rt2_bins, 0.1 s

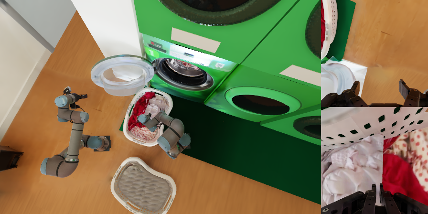R 250 -72 187, 17 -13 -98, -79 58 -21, 9. L 396 483 610, 44 -7 -90, 2 100 -7, 81. Camera -100 -190 2087, 24 -1 -97, -3 -100 0

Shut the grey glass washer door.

0 127 129 146 128 128 130 255 146 131 126 115 135 121 107
